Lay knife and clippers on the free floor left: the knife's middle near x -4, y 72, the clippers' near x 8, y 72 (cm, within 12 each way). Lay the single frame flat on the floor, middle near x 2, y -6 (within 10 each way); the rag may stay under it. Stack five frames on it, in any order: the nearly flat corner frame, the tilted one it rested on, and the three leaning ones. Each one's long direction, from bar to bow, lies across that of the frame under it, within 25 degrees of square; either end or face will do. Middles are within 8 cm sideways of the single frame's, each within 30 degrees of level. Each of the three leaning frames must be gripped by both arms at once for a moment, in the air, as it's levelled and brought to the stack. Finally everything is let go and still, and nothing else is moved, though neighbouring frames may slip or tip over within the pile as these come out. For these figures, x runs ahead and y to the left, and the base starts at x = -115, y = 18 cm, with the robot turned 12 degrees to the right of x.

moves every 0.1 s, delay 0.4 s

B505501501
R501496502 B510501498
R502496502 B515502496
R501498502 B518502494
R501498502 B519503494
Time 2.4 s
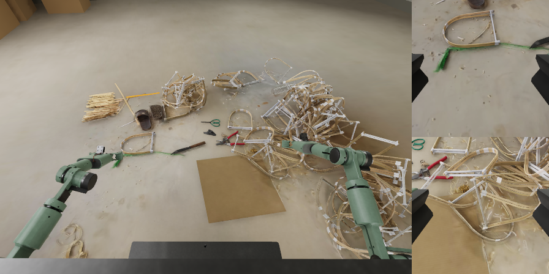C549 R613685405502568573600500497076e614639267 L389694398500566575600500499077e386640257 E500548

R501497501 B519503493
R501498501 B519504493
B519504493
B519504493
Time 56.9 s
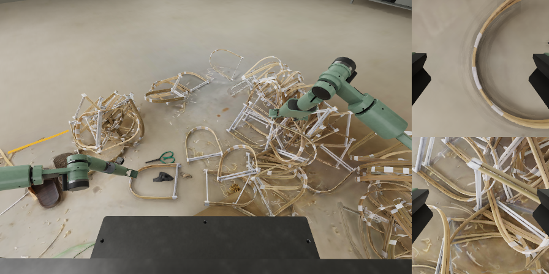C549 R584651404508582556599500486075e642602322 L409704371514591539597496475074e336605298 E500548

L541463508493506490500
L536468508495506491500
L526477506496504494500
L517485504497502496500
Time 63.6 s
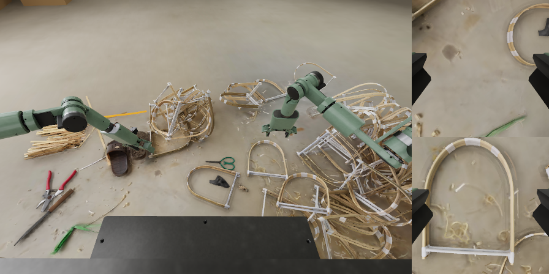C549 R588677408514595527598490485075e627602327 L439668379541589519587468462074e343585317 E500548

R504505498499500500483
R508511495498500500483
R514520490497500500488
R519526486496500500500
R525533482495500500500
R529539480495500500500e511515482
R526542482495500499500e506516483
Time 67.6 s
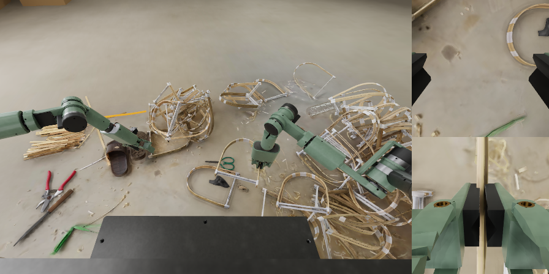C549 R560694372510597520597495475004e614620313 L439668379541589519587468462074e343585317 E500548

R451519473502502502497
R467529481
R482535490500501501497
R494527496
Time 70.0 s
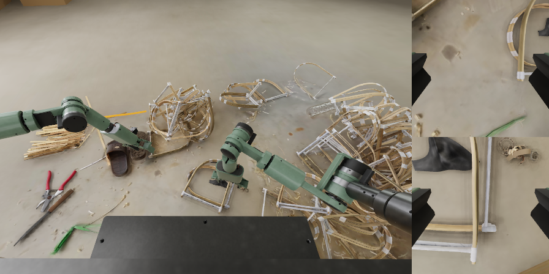C549 R532691354512597520594495466073e592623308 L439668379541589519587468462074e343585317 E500548

R556490514494503492500
R556489515495502492500
R556489515495502492500
R556490514494503492500
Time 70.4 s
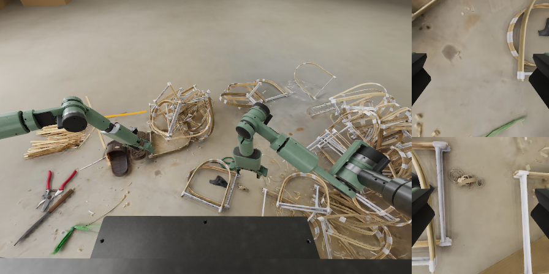C549 R555683360524596511592481465073e601618316 L439668379541589519587468462074e343585317 E500548

R554490514494503493500
R545491512496502494500
R536492510497502495500
R529494508497502496500
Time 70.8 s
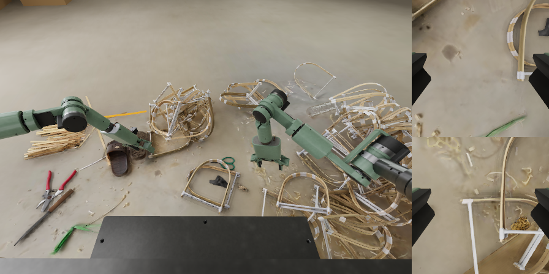C549 R576680366534594503588469464073e610613321 L439668379541589519587468462074e343585317 E500548

R524495506498501497500
R512498503
R503499501e497503498
Re496503498
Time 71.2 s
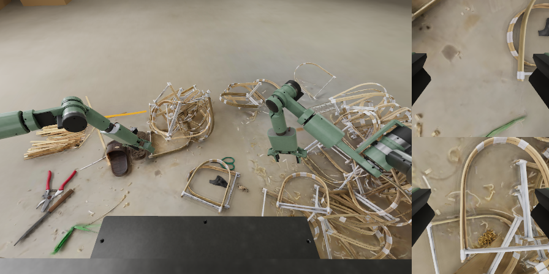C549 R594676371542590496584459464073e616609324 L439668379541589519587468462074e343585317 E500548

hold
hold
hold
hold
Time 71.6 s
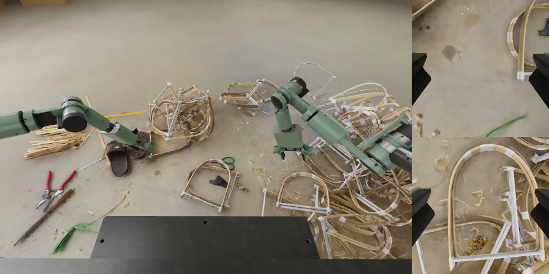C549 R600675372544590495583457464073e618608325 L439668379541589519587468462074e343585317 E500548

hold
R498507499500500500485
R496514498500499500485
R494524495500499500488
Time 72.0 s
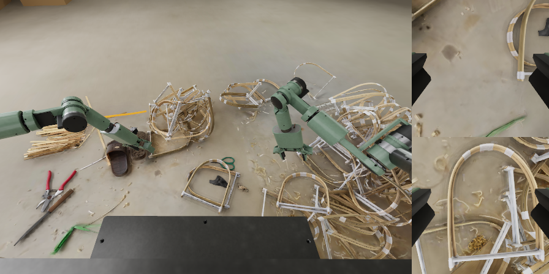C549 R600675372544589494583457464073e618608325 L439668379541589519587468462074e343585317 E500548

R491532492
R488542490500499501500
R486549489501498501500
R492548485
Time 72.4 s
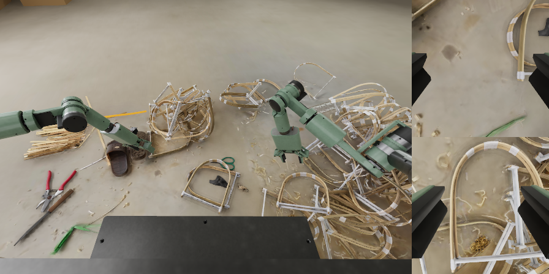C549 R598681371544590495583457465055e616610323 L439668379541589519587468462074e343585317 E500548

R497546483
R502537486
R505527488
R505518491
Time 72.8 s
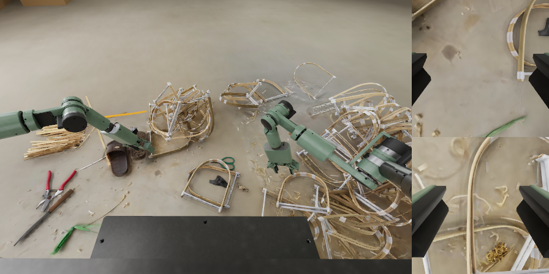C549 R593700366543590497584458466056e613617317 L439668379541589519587468462074e343585317 E500548

R504513493
R502507497
R500502499
hold
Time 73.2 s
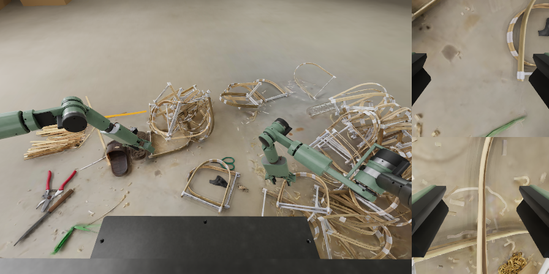C549 R595711362543590497584458466056e612621312 L439668379541589519587468462074e343585317 E500548

hold
hold
R500506498500499500460
R500512496500499500460
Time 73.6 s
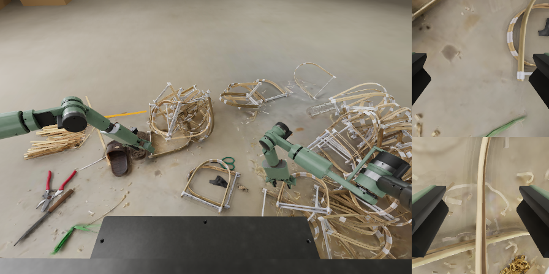C549 R595714360543590496584458466056e612622311 L439668379541589519587468462074e343585317 E500548

R500508497500500500460
R500502499500500500475
R500500500500500500494
hold
R499493502
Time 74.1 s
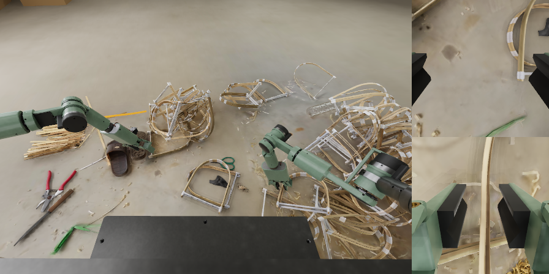C549 R595717360544590497584458466016e612623310 L439668379541589519587468462074e343585317 E500548

R497486503
R496474506500497501497
R495464509500495502497
R485457508501491504497
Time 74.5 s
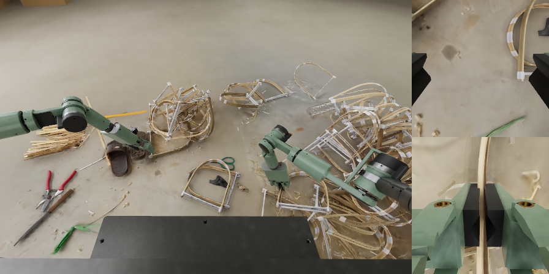C549 R595717359544590497584458466004e612623310 L439668379541589519587468462074e343585317 E500548

R474454507501487505497
R459467501502482507497
R447480496502477508497
R444492491502476508497
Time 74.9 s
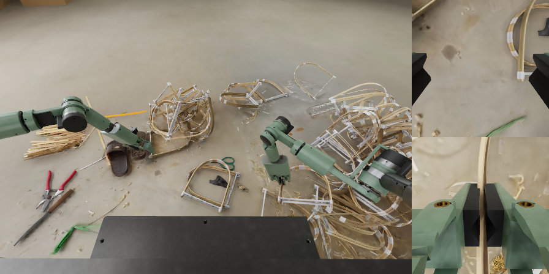C549 R591702362541591501588461473004e615620313 L439668379541589519587468462074e343585317 E500548

R442499489502477509497
R441500488502477509497
R441500488502476509497
R441501488502476509497
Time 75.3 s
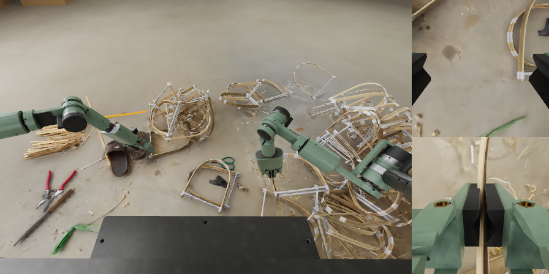C549 R570691362527595515596472502004e615619314 L439668379541589519587468462074e343585317 E500548

R442500488502477509497
R441500488502477509497
R441500488502476509497
R441500487502476509497
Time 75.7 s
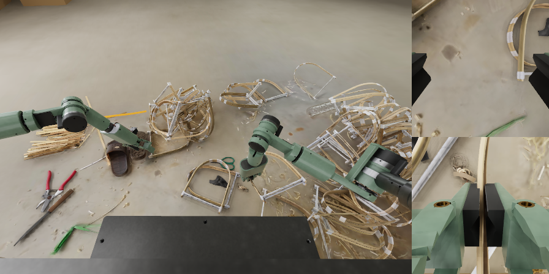C549 R548691358510597523593483532004e611621312 L439668379541589519587468462074e343585317 E500548

R441500488502477509497
R446508489502477509497
R451516489502477509497
R469526493501483506497
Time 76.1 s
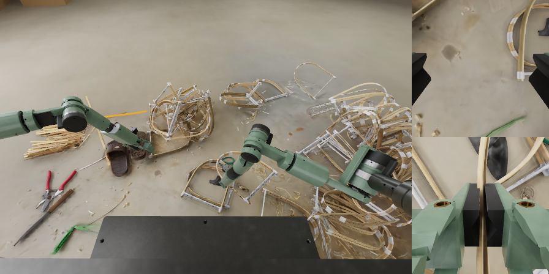C549 R519691351484595525574494567004e607622311 L439668379541589519587468462074e343585317 E500548

R485532496500489504497
R494525498500494503497
R499516499
R500511500
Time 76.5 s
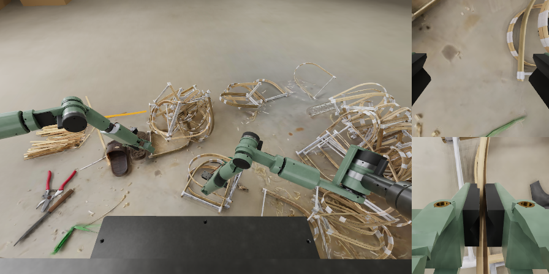C549 R498697347465591520548500588004e604623311 L439668379541589519587468462074e343585317 E500548

R500508500
R500504500
Re499504495
Re499503495
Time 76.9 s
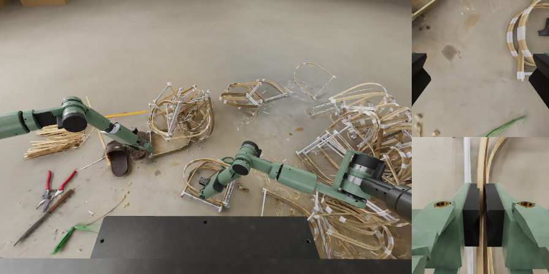C549 R498706347462591518544500590004e603624309 L439668379541589519587468462074e343585317 E500548

hold
hold
hold
R500500500500500500540
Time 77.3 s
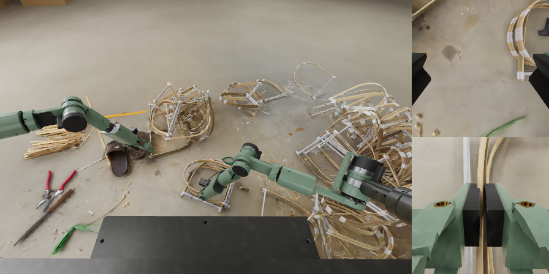C549 R497707347462591518543501590004e603625308 L439668379541589519587468462074e343585317 E500548

R500499500500500500540
R500494500500500500540
R500489500500500500540
R500478500501501499532
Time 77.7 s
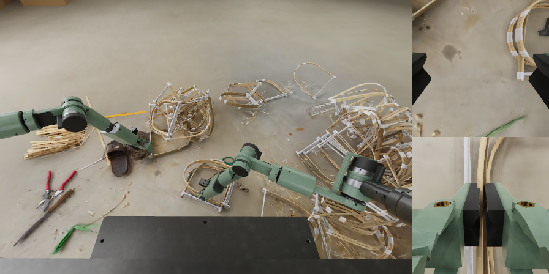C549 R497707347462591518544501590007e603625307 L439668379541589519587468462074e343585317 E500548

R501470501501502499521
R507459504502503497508
R514451505502505496500
R531460512504506495500
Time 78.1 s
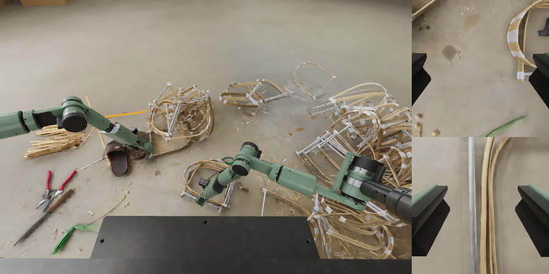C549 R497702346462591518544500590067e603624309 L439668379541589519587468462074e343585317 E500548

R548473517505508493500
R556485519505509492500
R559494520504509492500
R559496520504509493500
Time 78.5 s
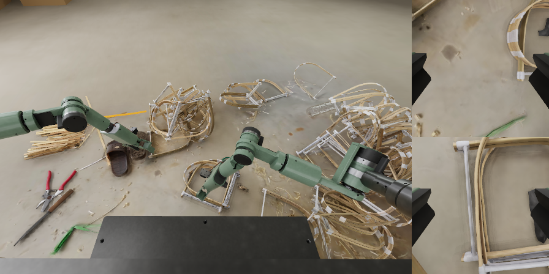C549 R502686348467592522549496587073e604621313 L439668379541589519587468462074e343585317 E500548

R559496519505509493500
R559495519505509493500
R559495519504509493500
R559495519504509492500
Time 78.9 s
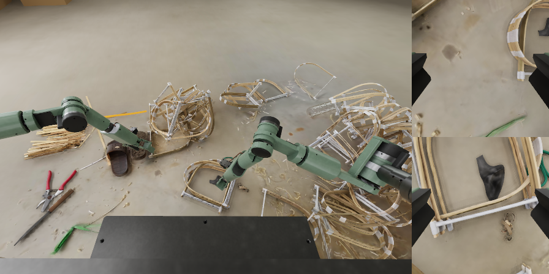C549 R529679357483593533560483578073e617617316 L439668379541589519587468462074e343585317 E500548

R559495519504509492500
R559495518504509493500
R559496518505509493500
R559495519505509493500
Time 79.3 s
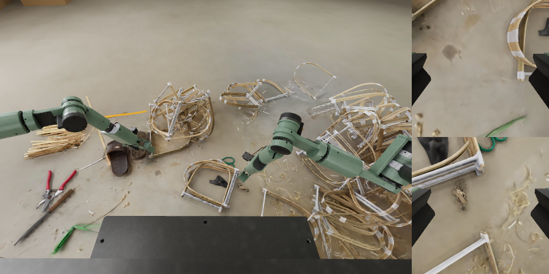C549 R554677365499591541567471568073e629614316 L439668379541589519587468462074e343585317 E500548

R559495519504509493500
R559495518504509493500
R559495518504509493500
R560495518504509492500
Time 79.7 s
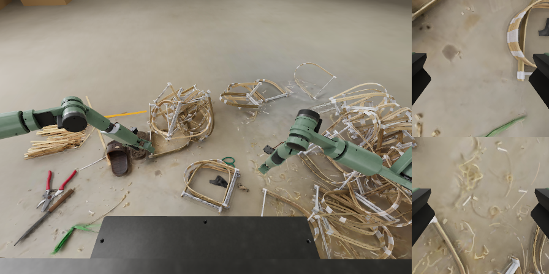C549 R576675372512588545571461558073e639611314 L439668379541589519587468462074e343585317 E500548

R559494518505509492500
R555495517504508493500
R551496516504507494500
R542496513503506495500
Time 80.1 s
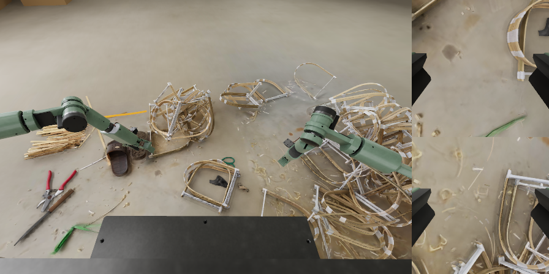C549 R604673381530582548573448544073e650607312 L439668379541589519587468462074e343585317 E500548

R534497510502505496500
R532496510503505496500
R532497509503505496500
R517499505501503498500
